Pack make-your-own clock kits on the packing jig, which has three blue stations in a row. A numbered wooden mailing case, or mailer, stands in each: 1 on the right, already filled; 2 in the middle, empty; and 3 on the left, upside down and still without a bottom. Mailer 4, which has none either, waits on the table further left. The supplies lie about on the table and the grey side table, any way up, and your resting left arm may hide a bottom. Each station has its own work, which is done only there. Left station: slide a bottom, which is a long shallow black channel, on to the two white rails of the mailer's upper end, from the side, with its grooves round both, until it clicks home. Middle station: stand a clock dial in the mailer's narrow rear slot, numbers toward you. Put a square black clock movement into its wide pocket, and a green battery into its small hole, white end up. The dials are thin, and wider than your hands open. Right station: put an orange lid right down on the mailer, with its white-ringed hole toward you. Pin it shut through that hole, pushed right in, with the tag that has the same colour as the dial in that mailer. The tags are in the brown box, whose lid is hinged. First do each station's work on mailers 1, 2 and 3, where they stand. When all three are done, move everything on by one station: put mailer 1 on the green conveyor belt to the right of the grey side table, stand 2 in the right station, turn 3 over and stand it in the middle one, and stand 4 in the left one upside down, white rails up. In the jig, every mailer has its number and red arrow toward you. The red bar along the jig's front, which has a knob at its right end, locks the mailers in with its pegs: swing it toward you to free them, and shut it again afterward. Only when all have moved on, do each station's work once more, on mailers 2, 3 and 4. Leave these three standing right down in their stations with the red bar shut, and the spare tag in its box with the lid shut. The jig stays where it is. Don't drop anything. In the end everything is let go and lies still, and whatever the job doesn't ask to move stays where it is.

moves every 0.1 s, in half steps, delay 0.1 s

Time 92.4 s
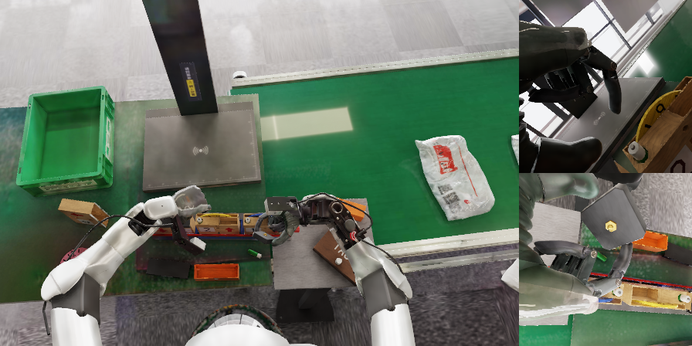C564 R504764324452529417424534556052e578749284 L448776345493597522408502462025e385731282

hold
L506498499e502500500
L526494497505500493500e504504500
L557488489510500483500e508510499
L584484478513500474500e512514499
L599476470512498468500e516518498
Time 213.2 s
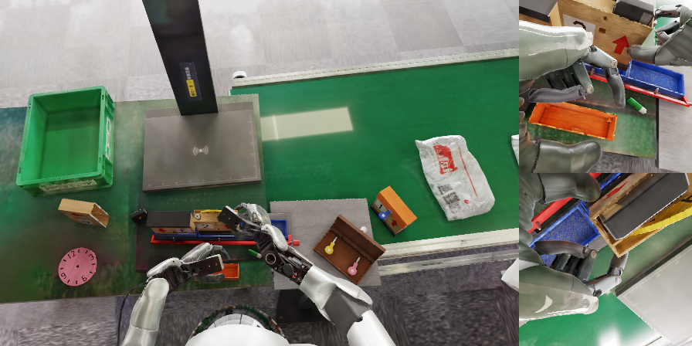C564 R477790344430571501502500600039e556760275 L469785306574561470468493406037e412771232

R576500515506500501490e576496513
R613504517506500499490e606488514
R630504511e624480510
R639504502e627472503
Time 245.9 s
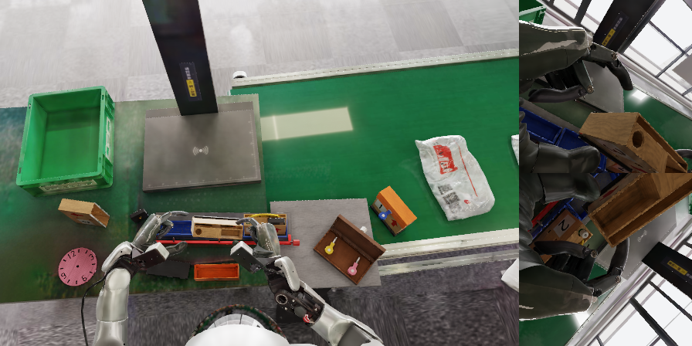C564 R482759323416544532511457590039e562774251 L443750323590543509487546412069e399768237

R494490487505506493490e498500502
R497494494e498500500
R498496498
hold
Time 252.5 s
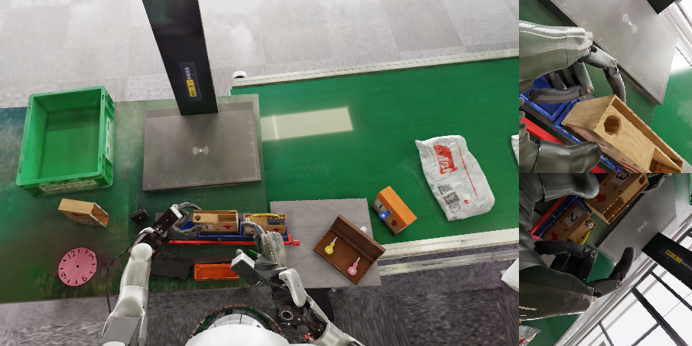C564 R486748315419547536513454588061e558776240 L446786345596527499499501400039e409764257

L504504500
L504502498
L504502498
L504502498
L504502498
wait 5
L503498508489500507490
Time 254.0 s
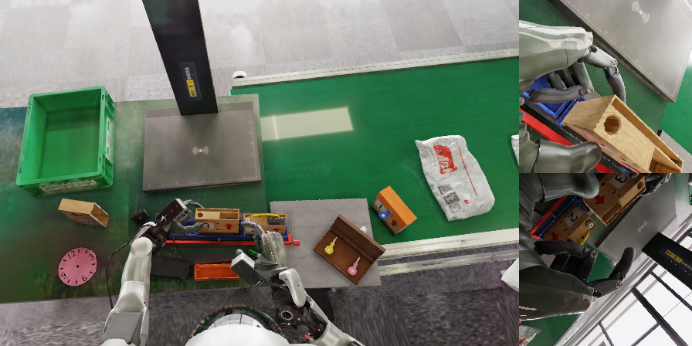C564 R486748315419547536513454588061e558776240 L448787347595532495499487401039e410763259

L515500504
L510498501
L500504500499500494490
L494510501499500490490
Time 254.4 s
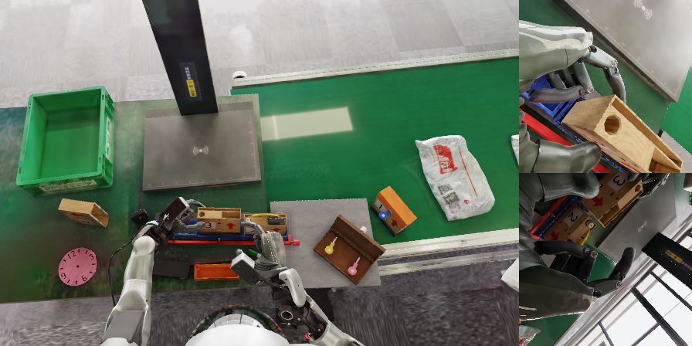C564 R486748315419547536513454588062e558776240 L449788348595531495500486401039e411762261

L490512501499500490490
L492508501499500494490
L494504505502500498490
L497502508
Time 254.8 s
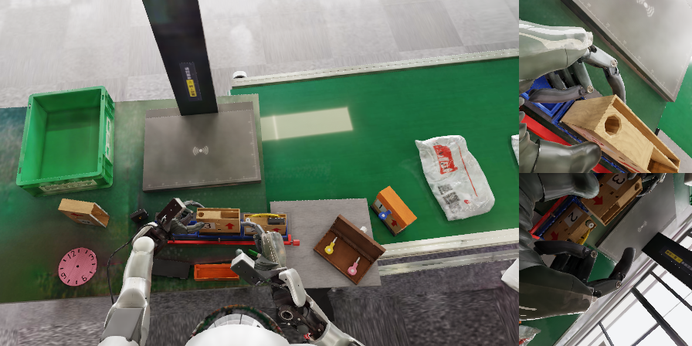C564 R486748315419547536513454588062e558776240 L448790348597525495499486401039e411761262

L496500502506500501490
L496500496510500501490
L495502493510500501490
L495502493510500501490
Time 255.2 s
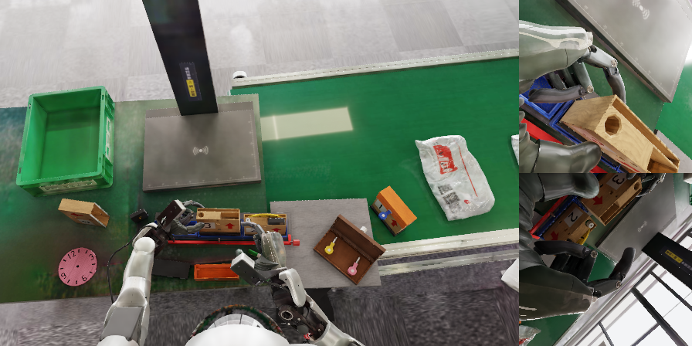C564 R486748315419547536513454588062e558776240 L448790348597525496498490401039e410761262

L495502494508500501490
L495502494508500501490
L495502493508498501490
L495504493508498501490
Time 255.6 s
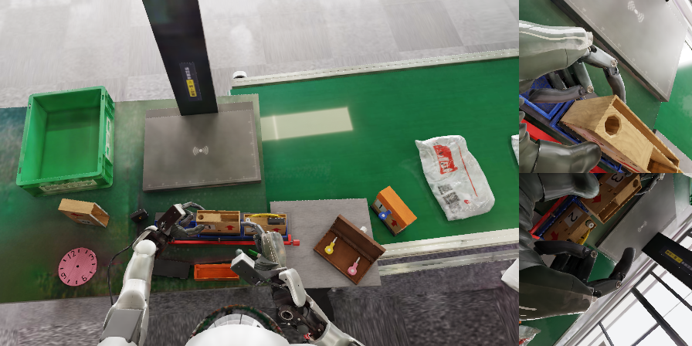C564 R486748315419547536513454588062e558776240 L448790346597526497498496400039e410762261

L495504493508500501490
L496506496
L494508499
L494506501
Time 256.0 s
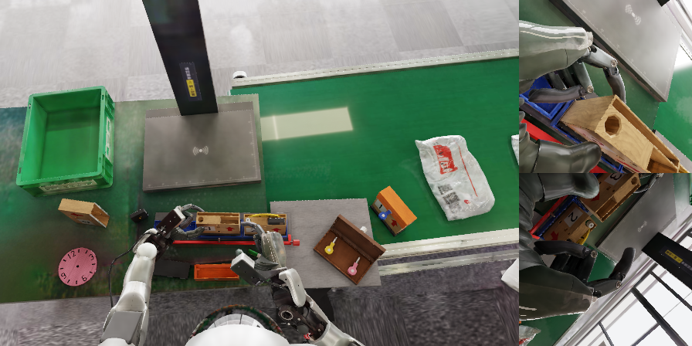C564 R486748315419547536513454588062e558776240 L448791345597526498498500400039e410762260

L494502501
L496500502
L496498502
L496498502
L496498502
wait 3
L496504500502498498490
L498508500
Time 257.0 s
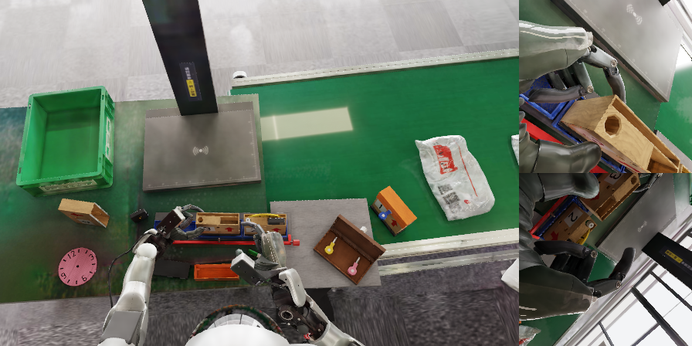C564 R486748315419547536513454588062e558776240 L448792345597526498498501400039e409762260

L500512500500500496490
L500512500
L502510500500500496490
L502510498
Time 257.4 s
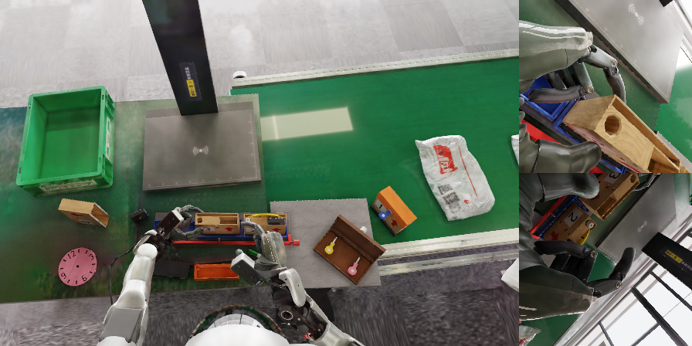C564 R486748315419547536513454588062e558776240 L447794345597524499498501400039e409761262

L504506500
L504504500
L504504500
L504504500
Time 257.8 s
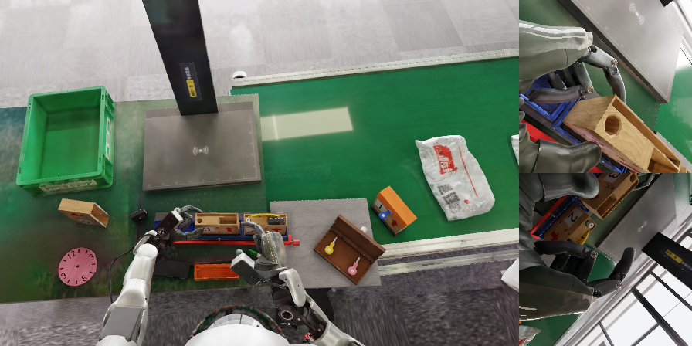C564 R486748315419547536513454588062e558776240 L447794345597523499498501400039e409761263

L504504498
L504504498
L504504498
L504502500
L504502500
L504502498
L504502498
L504502498
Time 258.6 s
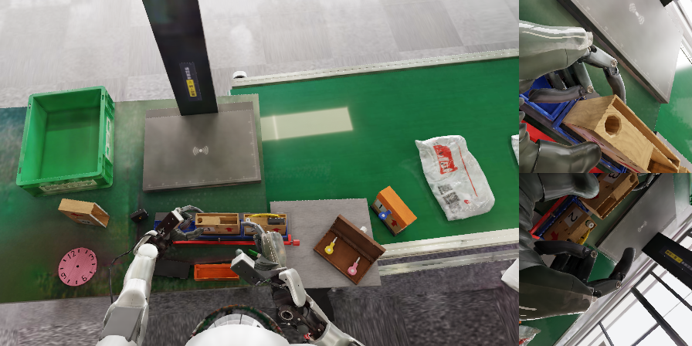C564 R486748315419547536513454588062e558776240 L447794345597523499499502400039e410761263

L502502498
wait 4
L502502500498502500528
L502502500498502500528
L500502500500500500521
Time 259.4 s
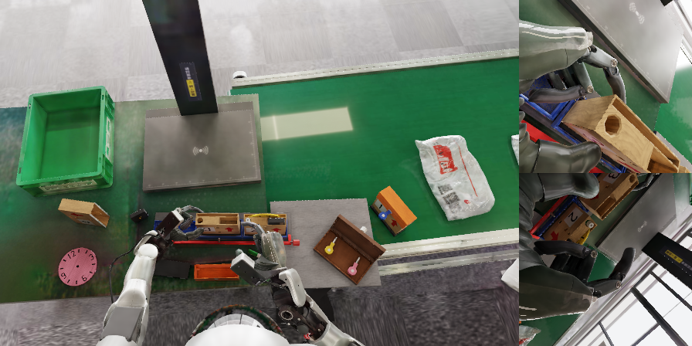C564 R486748315419547536513454588062e558776240 L447795345597523498498500400055e410761263

L498496502502500498505
hold
hold
hold
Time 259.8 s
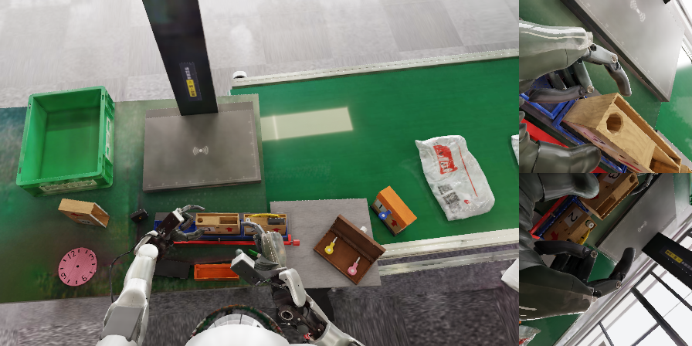C564 R486748315419547536513454588062e558776240 L447795345597522498498501400058e410761263

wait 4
L500488500
L500476500
L498472498
L498472498
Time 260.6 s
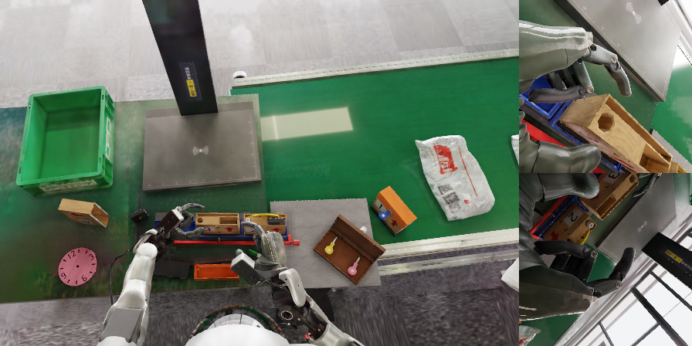C564 R486748315419547536513454588062e558776240 L448791345598522498498501400058e410762261

L498472498
L496476500
L498488500
L498496500
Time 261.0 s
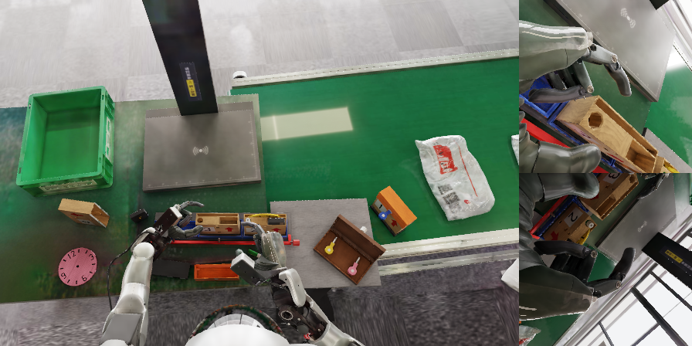C564 R486748315419547536513454588062e558776240 L448786345598522498498501400058e409763259

hold
hold
L494502501501500508500e494500499
L480508502503506526500e478496505
L459516507506512550500e459486511
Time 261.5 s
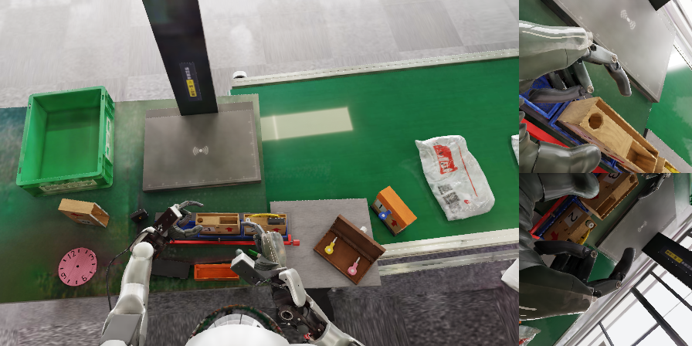C564 R486748315419547536513454588062e558776240 L447787345596527497497501400058e408763259

L429518514510514573500e440478517
L398518520513514591500e426470519
L364512524514512601500e417460518
L336498527514508607500e413452516
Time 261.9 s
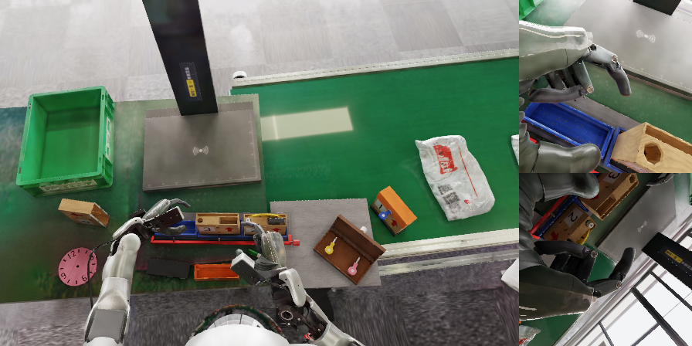C564 R486748315419547536513454588062e558776240 L431791347567574492486502401058e396758261

L320478529515502609500e415448510
L316456527516498605500e420444505
L328440524517496595500e428446500
L351432517517494581500e439452497
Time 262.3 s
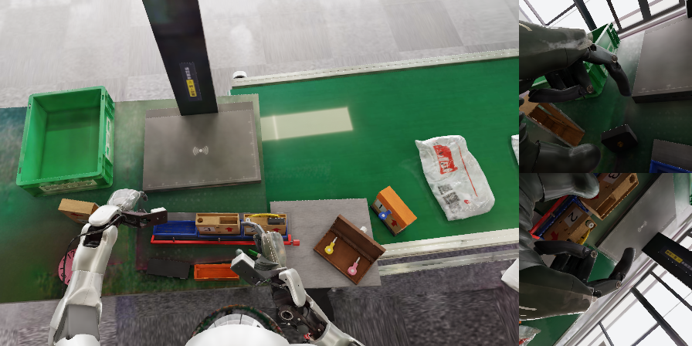C564 R486748315419547536513454588062e558776240 L395787353497600501484500401058e380749263

L389438511513496561500e455462495
L434458504508498535500e473478495
L476482501504498514500e490490497
L496496500
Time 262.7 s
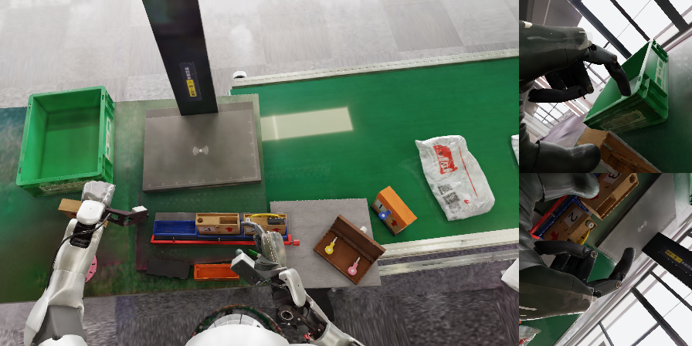C564 R486748315419547536513454588062e558776240 L375777354462592508486502401058e372742263

hold
hold
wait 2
L474510501502500514500e496496498
L422526501505500544500e485488496
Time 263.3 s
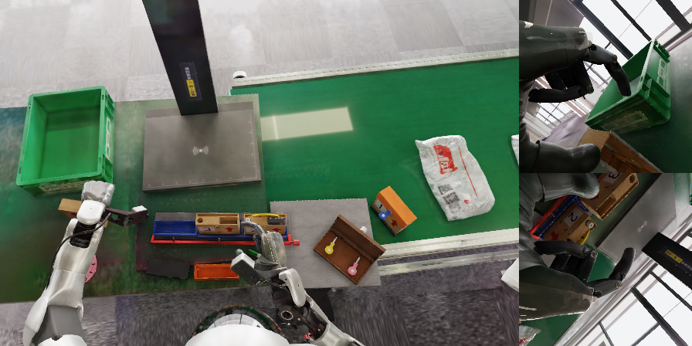C564 R486748315419547536513454588062e558776240 L374777355459591508486503401058e371741262

L383534495506500566500e479484492
L400524491502502556500e483486492
L453510493499502524500e492494497
L490500499
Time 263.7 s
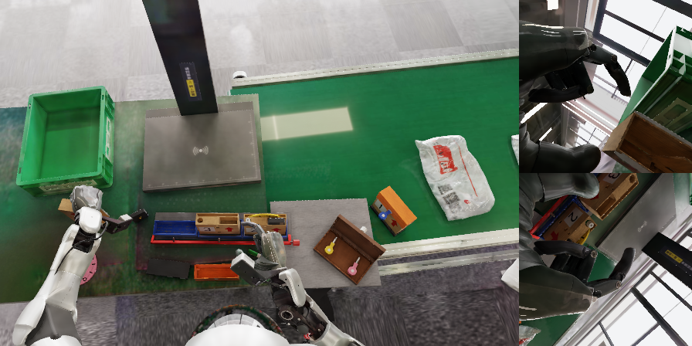C564 R486748315419547536513454588062e558776240 L356782354430571511485500401058e369739261

hold
hold
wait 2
L496506500500500500507
L494512501500500500507
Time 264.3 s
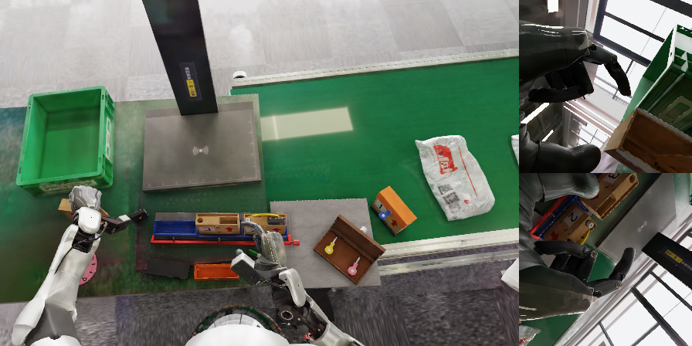C564 R486748315419547536513454588062e558776240 L355782354430570511485500401059e369739261

L496516500
L498516500
L498514500e496492504
L498514500e497490506
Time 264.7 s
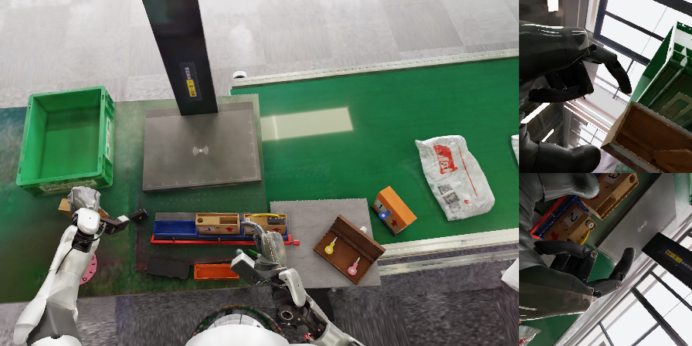C564 R486748315419547536513454588062e558776240 L355785354430571511485500401062e369739262

L492506501
L494508501
L496508500
L498510502
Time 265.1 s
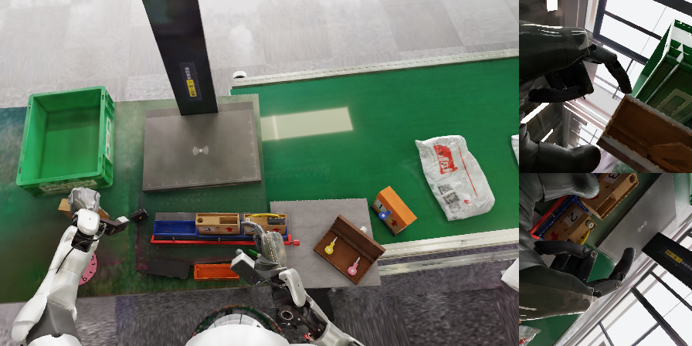C564 R486748315419547536513454588062e558776240 L353786354430570511485500401062e369738263

L500510502
L500510500
L500510500
L498512500
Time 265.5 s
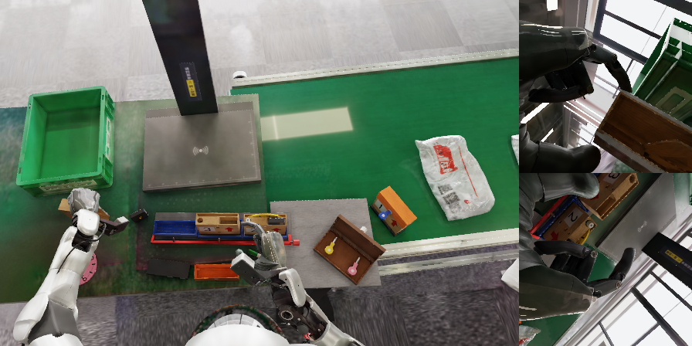C564 R486748315419547536513454588062e558776240 L352787354430570511485500401062e370739263

L500514502
L500512502
L502506502500502500460e498494504
L502502500500500500460e496492502
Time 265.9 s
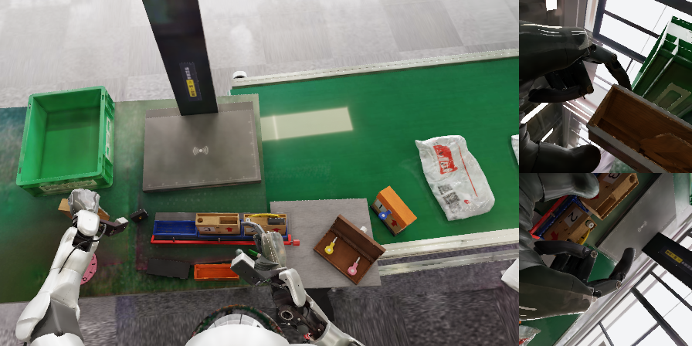C564 R486748315419547536513454588062e558776240 L352790354430571511485500401045e370739264

L498498500500500502460
L500498500500500500465
L500498500502500500465
L500498500502500500465
